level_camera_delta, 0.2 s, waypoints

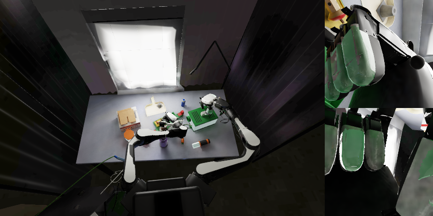R 283 1113 635, -63 72 -29, 34 -7 -94, 34, tips 47 101 70, 48 42 73, 23 73 8, 36 71 -7, 49 71 -22. L -10 1242 566, -25 97 -8, -16 4 99, 45, tips 26 -108 77, 27 -36 81, 18 -73 13, 35 -70 1, 50 -70 -13. Camera 1280, -2 86 51, 100 2 0

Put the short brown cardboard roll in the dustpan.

R500500500500500500506t500499500i500501500 L493507496498498500455t501507499i501494498
